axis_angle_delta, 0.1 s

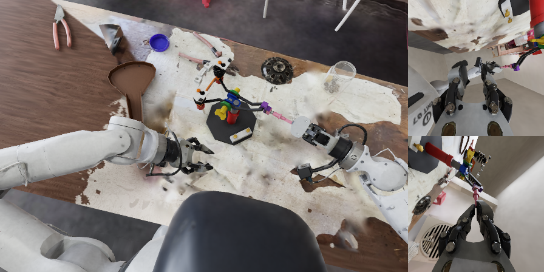R 462 -164 227, 38 92 -9, -43 26 87, 3. L 322 50 183, 14 -79 -59, 98 2 20, 28. Camera 159 27 868, 31 7 -95, 22 -98 0

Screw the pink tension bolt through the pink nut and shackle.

right position: -0.1 0.1 -0.1; rotation: 0.37 0.93 -0.08 24.9; gripper: 0.0
left position: 0.0 0.0 0.0; rotation: 0.35 -0.16 -0.92 0.1; gripper: 2.9
